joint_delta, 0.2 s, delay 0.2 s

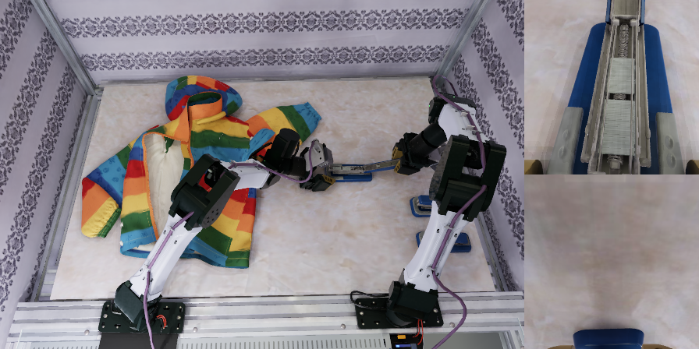R joints -18 123 98 -71 -21 72, 384 -365 49, -1 36 -93, -100 2 2, 25. L joints -39 146 97 19 42 22, 390 -184 11, 4 -93 -38, -100 -4 0, 59. Camera -150 8 953, 49 1 -87, -2 -100 -1

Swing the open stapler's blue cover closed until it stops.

R583444553428500591497 L502500505481506504486
